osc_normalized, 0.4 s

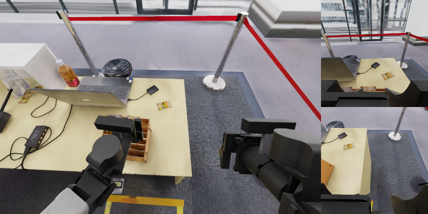R 334 -256 229, 72 -2 -69, -2 -100 2, 74. L 454 73 207, 98 -11 -15, -11 -99 0, 51. Camera 221 -35 644, 57 1 -82, 2 -100 0

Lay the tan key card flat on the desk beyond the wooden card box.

[0.000, 0.000, 0.000, 0.000, 0.000, 0.000, -0.99, -0.002, -0.299, 0.005, 0.020, 0.116, -0.047, -0.24]
